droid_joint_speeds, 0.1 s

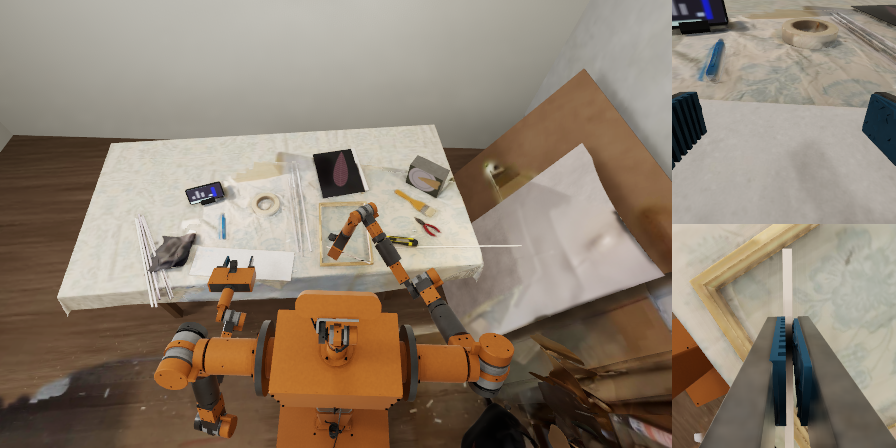R joints 151 -101 -122 -54 31 99 -27, 523 7 69, 10 21 -97, 90 -43 0, 3. L joints -64 -90 102 -129 21 38 -18, 456 397 75, 92 2 -39, 3 -100 2, 88. Camera -180 4 1348, 54 1 -84, 3 -100 1

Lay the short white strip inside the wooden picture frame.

[-0.19, 0.04, -0.05, -0.20, -0.10, -0.13, 0.09, 1.00, 0.00, 0.00, 0.00, 0.00, 0.00, 0.00, 0.00, 0.00]
